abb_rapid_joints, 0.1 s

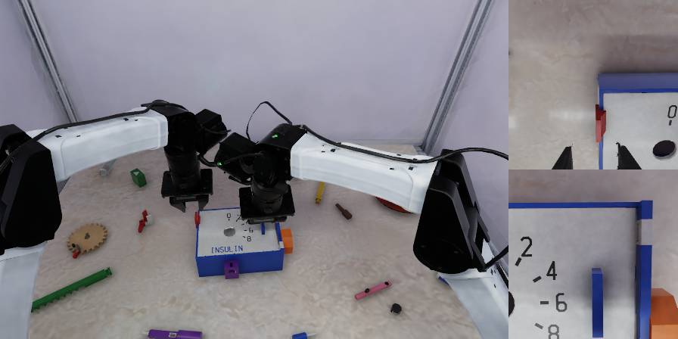R joints 55 131 124 -71 16 49, 309 -10 128, 33 3 -94, 10 -100 1, 28. L joints -39 120 107 -71 -7 -43, 351 149 124, 15 2 -99, 10 -100 0, 31. Camera -169 10 665, 77 0 -64, 0 -100 0
T_ROB_R: MoveAbsJ [55.5,131.2,124.4,-70.7,15.7,49.1], vmax, fine, tool0;
T_ROB_R: g_MoveTo 27.8;
T_ROB_L: MoveAbsJ [-38.7,119.5,106.9,-71.0,-6.5,-43.5], vmax, fine, tool0;
T_ROB_L: g_MoveTo 30.9;

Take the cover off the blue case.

T_ROB_R: MoveAbsJ [54.1,131.6,121.5,-66.5,15.6,48.0], vmax, fine, tool0;
T_ROB_R: g_MoveTo 26.7;
T_ROB_L: MoveAbsJ [-38.2,119.2,104.1,-68.1,-6.5,-43.0], vmax, fine, tool0;
T_ROB_L: g_MoveTo 30.7;
